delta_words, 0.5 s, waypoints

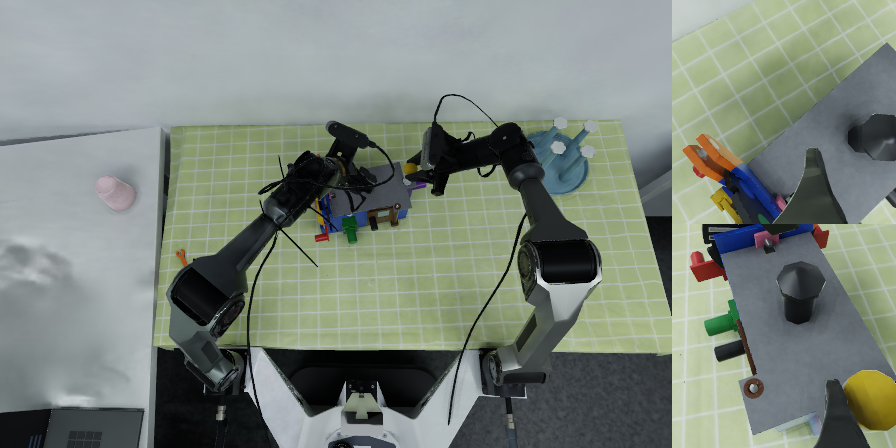R 122 834 418, -71 69 13, 16 -2 99, 30. L -11 800 397, 28 86 43, 86 -3 -50, 47. Camera 999, -5 94 33, 100 6 0

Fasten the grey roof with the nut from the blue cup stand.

R down 4 near 2 tipnear 1 close 13 L right 0 open 1
